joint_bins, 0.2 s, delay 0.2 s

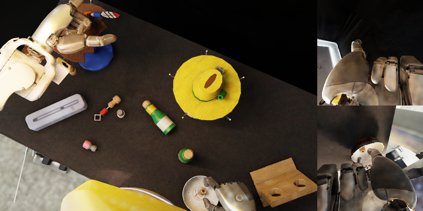R joints 99 -64 -62 121 -108 -25 -13, 246 -131 50, -14 40 -91, -94 -34 0, 33, tips -44 -72 196, -41 -115 199, -22 -78 100, -2 -81 93, 16 -87 81. L joints 85 -93 -1 118 -39 -26 -1, 483 281 397, 56 -79 -26, 82 58 0, 97, tips -57 45 191, -61 161 196, -20 79 100, 0 81 94, 18 85 83. Camera 246 37 955, 20 10 -98, 45 -90 0

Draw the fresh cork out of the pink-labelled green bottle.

155 104 122 143 129 152 140 96 128 128 128 128 128 128 128 128 128 128 128 128 128 128 128 117 133 117 137 118 115 139 230 129 131 129 130 125 129 128 128 128 128 128 128 128 128 128
